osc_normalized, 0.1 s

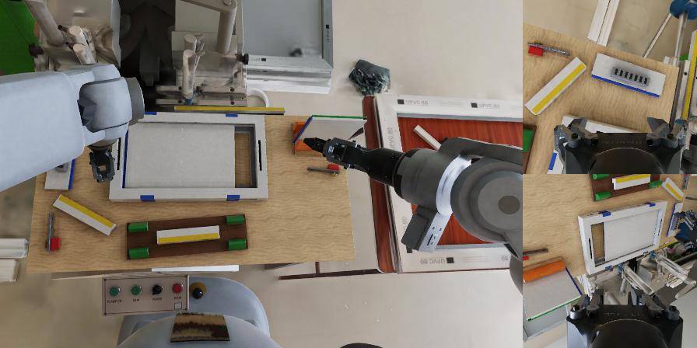R 369 -182 465, 46 48 -75, -1 85 53, 40. L 398 214 271, 7 23 -97, 95 28 14, 93. Camera 142 9 1068, 27 -15 -95, 0 -99 16

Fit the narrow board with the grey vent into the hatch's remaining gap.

[0.000, 0.000, 0.000, 0.000, 0.000, 0.000, 0.21, 0.004, 0.055, -0.015, 0.050, 0.038, -0.058, -0.84]
